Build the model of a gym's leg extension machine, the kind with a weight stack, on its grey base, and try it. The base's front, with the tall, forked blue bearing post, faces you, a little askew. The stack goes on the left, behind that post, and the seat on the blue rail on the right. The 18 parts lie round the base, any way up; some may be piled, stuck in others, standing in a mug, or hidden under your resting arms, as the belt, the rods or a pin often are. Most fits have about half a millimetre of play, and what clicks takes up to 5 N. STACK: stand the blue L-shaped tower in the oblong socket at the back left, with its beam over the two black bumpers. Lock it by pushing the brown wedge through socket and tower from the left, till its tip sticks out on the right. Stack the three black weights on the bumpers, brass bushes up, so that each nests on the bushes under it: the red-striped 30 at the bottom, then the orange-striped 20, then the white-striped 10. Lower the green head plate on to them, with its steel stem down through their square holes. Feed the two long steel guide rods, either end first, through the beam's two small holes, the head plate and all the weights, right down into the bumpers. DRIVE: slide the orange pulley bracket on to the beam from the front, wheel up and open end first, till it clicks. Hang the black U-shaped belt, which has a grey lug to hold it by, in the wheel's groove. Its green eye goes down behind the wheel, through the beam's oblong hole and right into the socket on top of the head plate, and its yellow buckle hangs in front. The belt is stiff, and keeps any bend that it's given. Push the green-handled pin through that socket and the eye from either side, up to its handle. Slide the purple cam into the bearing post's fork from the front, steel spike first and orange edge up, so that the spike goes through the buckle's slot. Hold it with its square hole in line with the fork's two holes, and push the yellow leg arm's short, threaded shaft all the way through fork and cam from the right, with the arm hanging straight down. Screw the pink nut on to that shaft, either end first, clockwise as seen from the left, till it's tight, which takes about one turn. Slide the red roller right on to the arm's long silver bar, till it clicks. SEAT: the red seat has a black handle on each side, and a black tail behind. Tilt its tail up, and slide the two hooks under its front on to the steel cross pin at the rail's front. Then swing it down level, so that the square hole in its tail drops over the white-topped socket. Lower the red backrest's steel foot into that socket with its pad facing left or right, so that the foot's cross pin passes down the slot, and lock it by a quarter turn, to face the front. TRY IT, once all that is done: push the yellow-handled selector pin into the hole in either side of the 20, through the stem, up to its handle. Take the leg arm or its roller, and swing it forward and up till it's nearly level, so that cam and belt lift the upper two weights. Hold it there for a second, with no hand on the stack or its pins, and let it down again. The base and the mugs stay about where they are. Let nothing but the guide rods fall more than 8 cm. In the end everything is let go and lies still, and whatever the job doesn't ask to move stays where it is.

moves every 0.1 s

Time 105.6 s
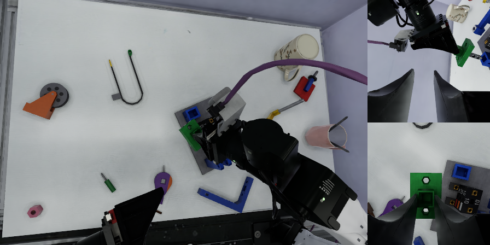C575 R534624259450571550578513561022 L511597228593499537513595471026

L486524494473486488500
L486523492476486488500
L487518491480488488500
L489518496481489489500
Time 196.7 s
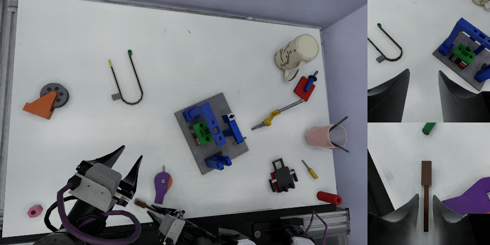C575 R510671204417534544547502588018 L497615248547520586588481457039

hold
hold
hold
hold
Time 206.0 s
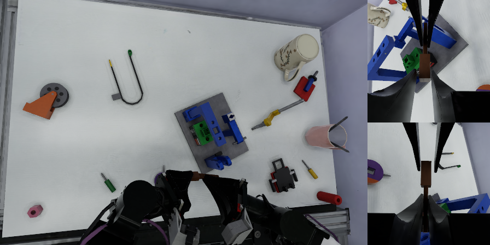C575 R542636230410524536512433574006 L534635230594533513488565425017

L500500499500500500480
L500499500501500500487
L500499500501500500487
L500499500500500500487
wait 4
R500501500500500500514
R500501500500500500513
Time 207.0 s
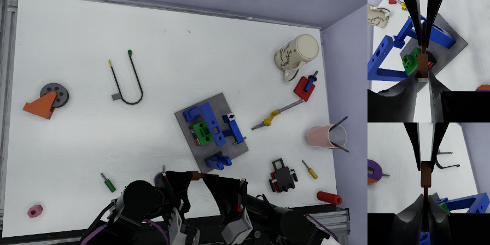C575 R542636230410524537512433574012 L534635230594533513488565425014

R500501499500500500512
hold
R506499497
R513497496
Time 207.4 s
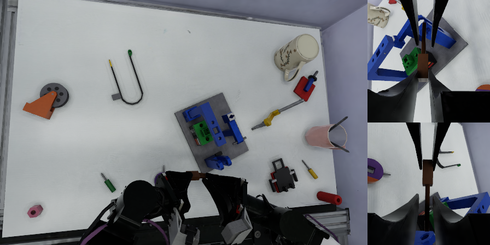C575 R543637229410525536512433574018 L534635230594533514488565425014

R518494493
R518492493
R515494493
R512500494
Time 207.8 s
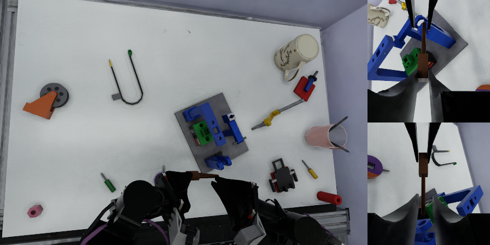C575 R548633228410522538514433573018 L534635230594533514488565425014

R507504496498499497500
R507504496499499498500
R507502496
R508499496
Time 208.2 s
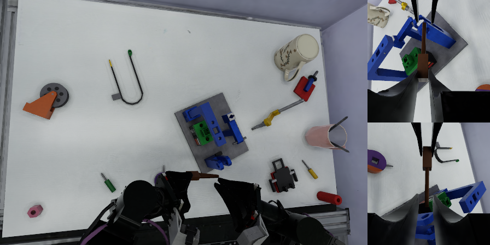C575 R550634226410524537513433574018 L534635230593533514488565425014

R508497496
R506499497
R504501498
R502503498
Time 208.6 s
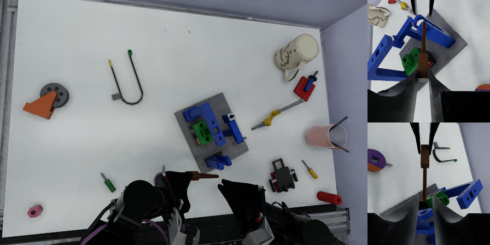C575 R552633226410523537513433573018 L534636230593533513488565425014

R501502499
hold
hold
hold
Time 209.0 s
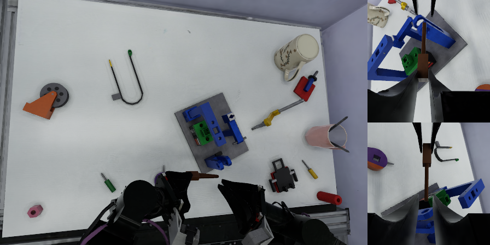C575 R552634226410524537512433574018 L534636230593533513488565425014

hold
hold
R503492494497500499500 L497502511498496498490
R506484489495500497500 L494505521496491497490
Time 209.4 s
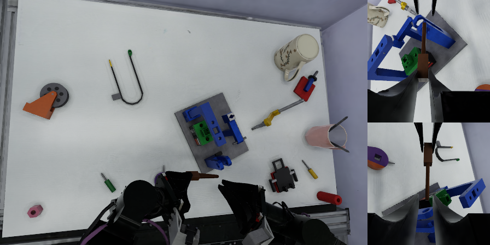C575 R553634225410526536511434574018 L534636231593533514489564424014

R513473482492501496500 L490508531494487495490
R517462479491502497500 L487510538493484494490
R520463476490502497500 L486511538493483494490
R526474474488503494500 L485514535493483494490
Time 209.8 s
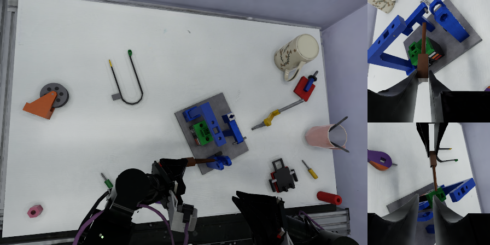C575 R558622219410527535511437577018 L532637240593530524502560420014

R531484473487504492500 L484517532492483493490
R533487472486504492500 L482519532492483493490
R537489471487504492500 L481520531491483492490
R539489471488504493500 L481519529491483492490
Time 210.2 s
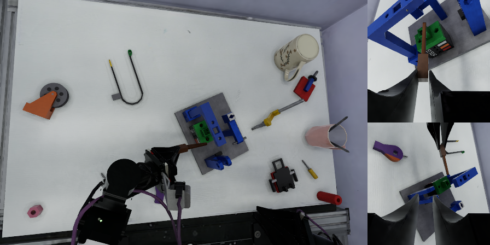C575 R568616211412535534509443582018 L527641248590527535517551416014

R539490470489504493500 L482519527492484492490
R541492470490503493500 L480523526490483491490
R542494471490503494500 L478528526488481489490
R532497480492504495500 L481523519490485491490
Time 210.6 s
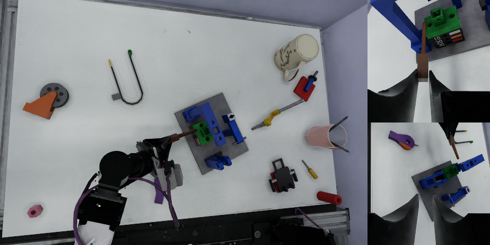C575 R579613203415541532507448585018 L523648255586525545533539414014

R525499483493503496500 L482524516489485490490
R519499486494502497500 L483523515489485489490
R514496491496502498500 L482532513486483488490
R510492494498502500500 L481540509483482487490
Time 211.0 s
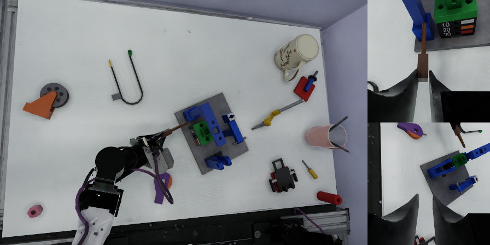C575 R584615200417546531506452587018 L520655259583524551545526414014

R505491497 L484536505483483487490
R502491499 L486527504487485488490
R501490499500502502500 L488517504491487489490
R501489500500502503500 L495509504495490492490
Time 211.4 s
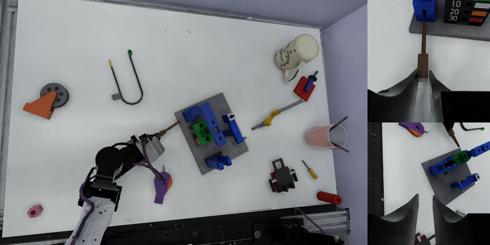C575 R585614199417547531506453588018 L517667259578526557558503418014

R501490501500502503500 L500505504497492494490
R501494502 L503503504498493496490
L503503503499495497490
R498500498 L505502503500496498490
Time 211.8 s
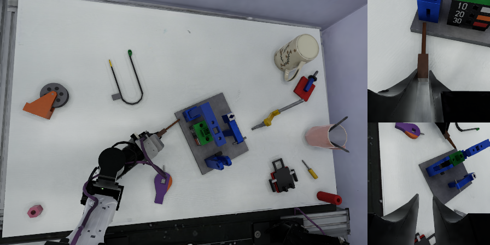C575 R586612199417545533509453588018 L518669260576525559562498421014

R498500499 L504500505501497499490
L506498507502497499490
L506497508503497499490
L505497509503497499490
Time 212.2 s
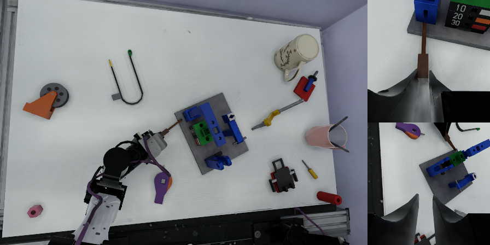C575 R585612199417545533509453588018 L520669260576526559562496422014

L502497508503497499490
L500496507503498499490
L499495507504498499490
L499496506504498499490
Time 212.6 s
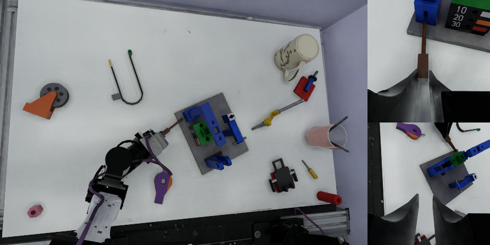C575 R585612199417545532509453588018 L521669261576526560563496422014

L499496506504498499490
L499496505503498500490
L499496503
L499497502
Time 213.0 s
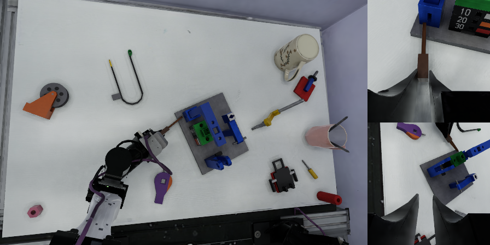C575 R585613199417546532508453588018 L520669262575525562564498423014

L500497501
L500498500
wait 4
L504497501500502499490
L507496502
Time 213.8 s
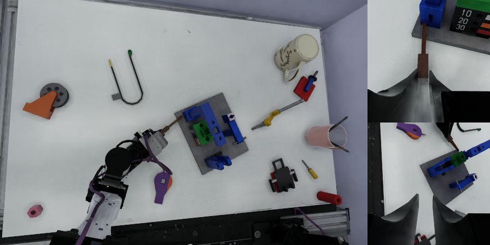C575 R585613199417546532508453588018 L520669263575524562564498423014

L507496502
L507498500
L504501499
L503502499
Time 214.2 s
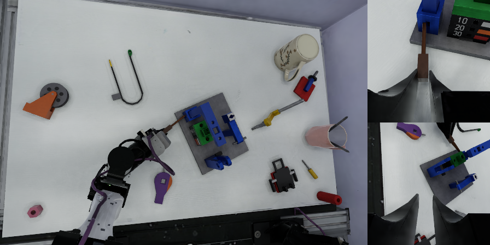C575 R585612199417546532508453588018 L522667263576523561563499422014

L503501500
L503501500
L504501499
L504501498
L505501497
L505501496
L506501495
L506500495
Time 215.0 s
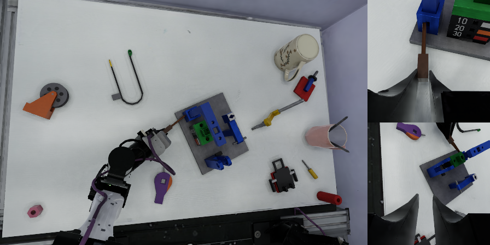C575 R585612199417545532508453588018 L522667263575523562563499423014

L506500494
L506501493
L506501492
L506501493
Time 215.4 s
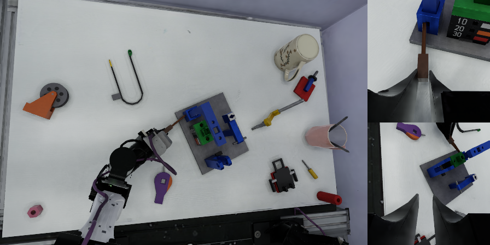C575 R585612199417545532508453588018 L523667263575523562564499423014

L506501493
L505501493498502499490
L505501493498502499490
L505501493498502499490
L505501493498502499490
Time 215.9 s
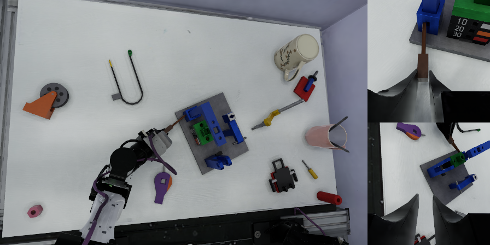C575 R585612199417545532508453588018 L523667263574523563565498424014

L505501493
L505501493
L505501493
L505501493
L505501493
L505501493499503500490
L505501493499503500490
L503501495499505500490
L502501497499506500490
L501501498499508500490
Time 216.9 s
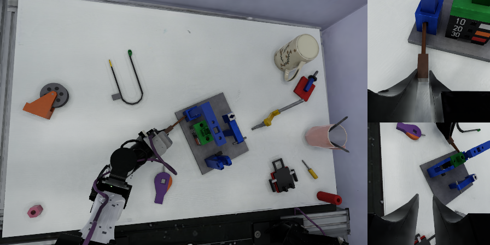C575 R585612199417545532508453588018 L523667263575523561564498423014

L500500500500510500490
L499501503500510501490
L499501502500511500490
L499501503500512500490
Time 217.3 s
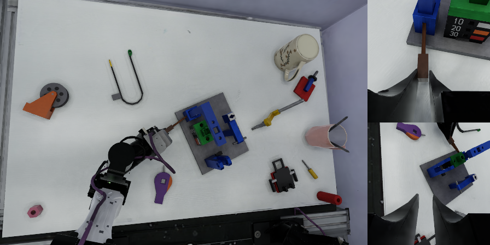C575 R585612199417545532508453588018 L523667263578524557559498420014

L499501503500512500490
L499501504501512500490
L499500504501512500490
L499500505501512500490
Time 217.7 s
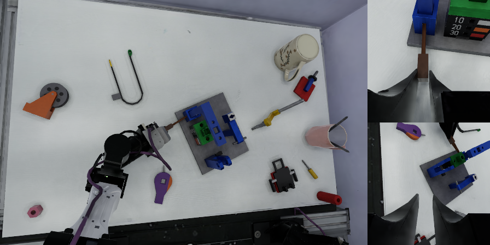C575 R585612199417545532508453588018 L523667265582525551553498415014

L499500505501511499490
L499500503501509499490
L499500502501507499490
L499500501501506499490
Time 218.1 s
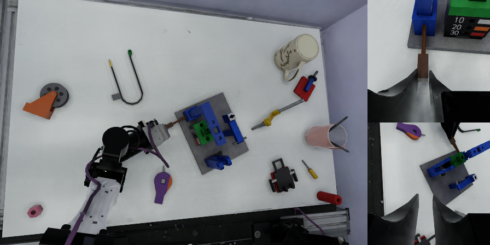C575 R585612199417545532508453588018 L523667266585525547549498413014

L499500500501505499490
L499500500501505499490
L499500500501504499490
L499500500500504499490
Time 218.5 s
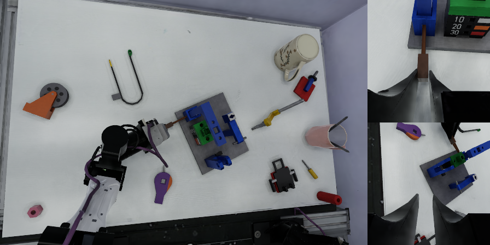C575 R585612199417545532508453588018 L523667266586524546547499412014

L499499499500503499490
hold
hold
hold
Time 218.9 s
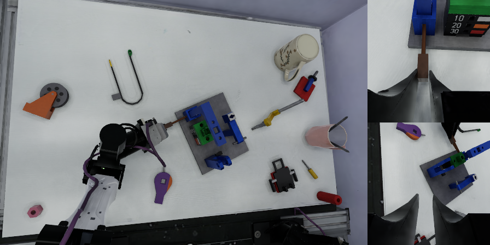C575 R585612199417545532508453588018 L522667266586524544546499411014

L501499499
L501499499
L505500500
L509500502500502499490
L511501504500503499490
L512501507500503500490
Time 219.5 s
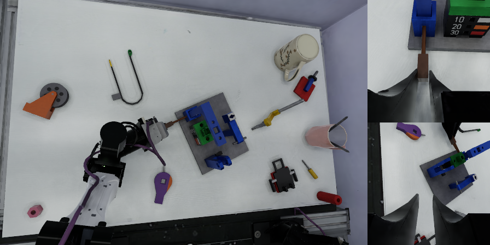C575 R585612199417545532508453588018 L523667267587523543544498410014

L513501507
L513501507500502500490
L513502506
L513502506
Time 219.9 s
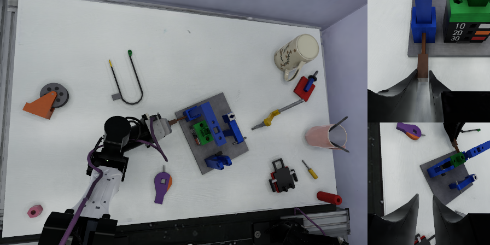C575 R585612199417545532508453588018 L526667269589523540541498409014

L512502505
L511501504
L510501504
L510501504
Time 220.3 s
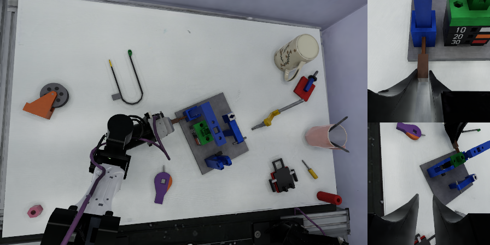C575 R585612199417545532508453588018 L527667270589522539540499408014

L511501504
L511501504
L510501504
L508501503
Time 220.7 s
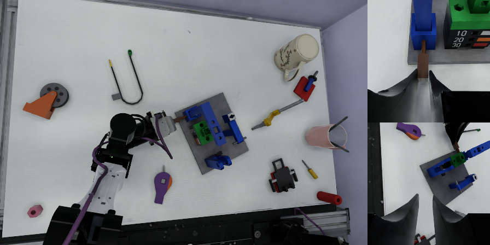C575 R585612199417545532508453588018 L528667270589523539540499408014

L507501503
L507501503
L507501503
L507501503
L507501503
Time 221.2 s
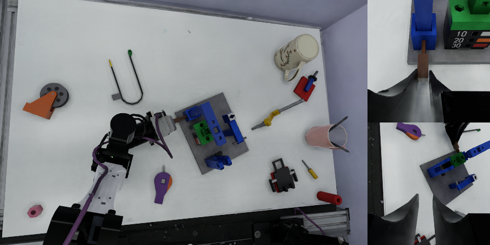C575 R585612199417545532508453588018 L529667270589523539540498409014

L506501503
L506501503
L504501502
L498501499
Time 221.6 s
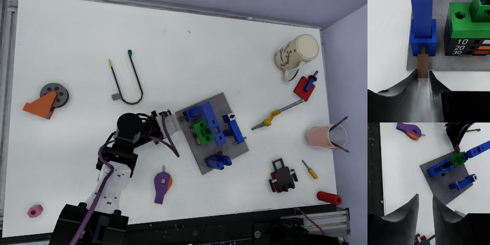C575 R585612199417545532508453588018 L531667271589523540542499409014

L495502498
L495502498
L495502498
L495502498
L496502498
L497502497
L498502497
L498502497
L498502497
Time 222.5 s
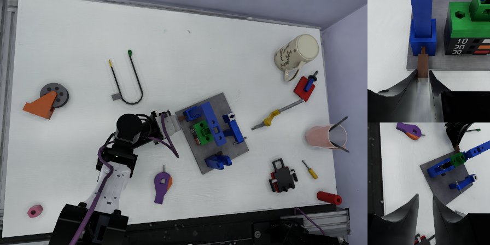C575 R585612199417545532508453588018 L531667271589523540542499409014

L499501498
L499501498
L500501498
L500501498
L502501499499500501506
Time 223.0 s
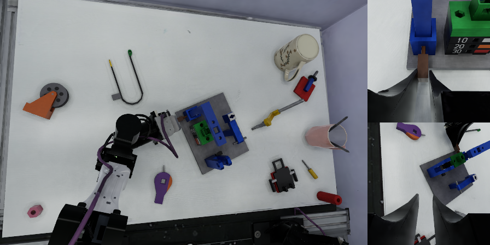C575 R585612199417545532508453588018 L531667271589523540542499409014

L504501501
L506501502
L508500503
L509500505
L511498506
L513497507500501501500
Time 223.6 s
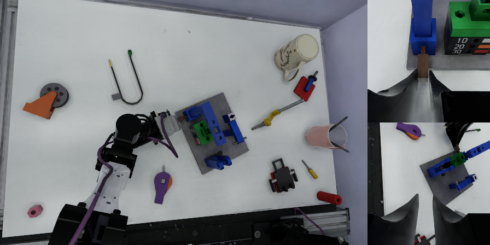C575 R585612199417545532508453588018 L531667271589523540542499409014

L516495507
L514495506
L513495506
L513495506
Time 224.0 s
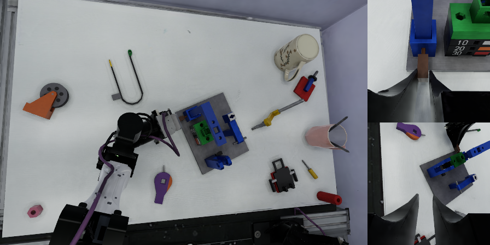C575 R585612199417545532508453588018 L532667271589523540542498409014

L513495506
L513495506
L513495506
L511495505
L510495505503501499500
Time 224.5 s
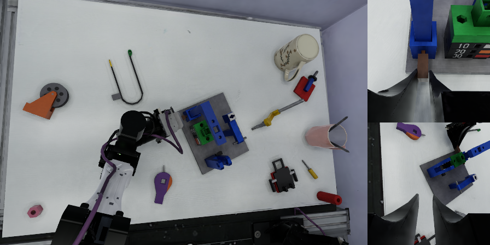C575 R585612199417545532508453588018 L533667272588525540542497409014

L507494504503501499500
L507494504504501499500
L507494504504501499500
L507494504504501499500
L507494504504501499500
L507494504504501499500
L507494504504501499500
L507494504504501499500
L507494504504501499500
L507494504504501499500
L503497502502500499519
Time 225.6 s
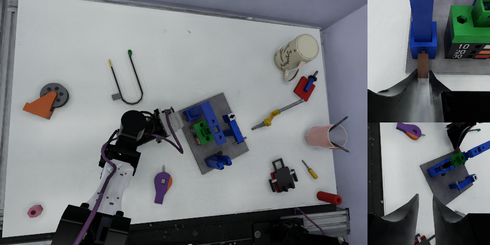C575 R585612199417545532508453588018 L533667272588525540542497409016

L498500501500499500519
L496501501500499500515
L488504505499497501500
L489503504499497501500
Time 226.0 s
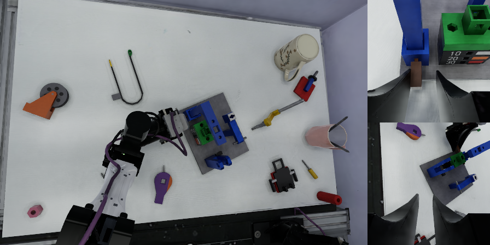C575 R585612199417545532508453588018 L536666271590524537539497408032

L489504504499497501500
L484502502499497501500
L478501499499497501500
L474499497499497501500
L472498496499497501500
L474498493500497501500
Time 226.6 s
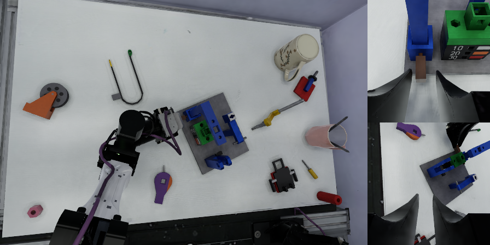C575 R585612199417545532508453588018 L532664271590523537539496408032

L478501493500497502500
L479504492499497502500
L479505493499497502500
L478504493499497502500
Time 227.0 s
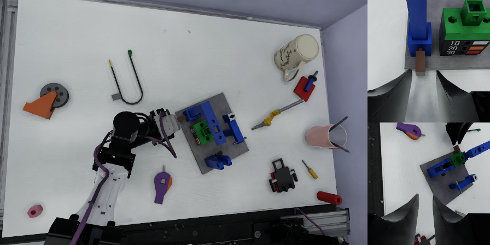C575 R585612199417545532508453588018 L530663270590523537539496408032

L477504494499497502500
L480504494499497503500
L483505495499497503500
L486506495499497503500
